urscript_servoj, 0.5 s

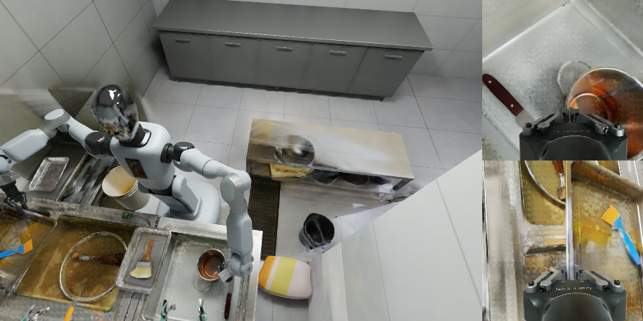R joints -142 25 111 92 11 25 -69, 328 -612 87, 54 23 -81, 84 -10 53, 13. L joints 122 32 -33 -75 -83 10 48, 465 449 -69, 14 -38 -91, -70 -69 18, 4. Camera 583 585 1266, -54 -8 -84, -14 99 0
servoj([-2.4847, 0.4320, 1.9454, 1.6074, 0.1972, 0.4302, -1.1957]) # right
rq_move(223) # right
servoj([2.1316, 0.5650, -0.5818, -1.3062, -1.4516, 0.1780, 0.8419]) # left
rq_move(245) # left

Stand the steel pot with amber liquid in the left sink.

rq_move(255) # right
servoj([2.1462, 0.5653, -0.5870, -1.2980, -1.4580, 0.1741, 0.8388]) # left
rq_move(255) # left
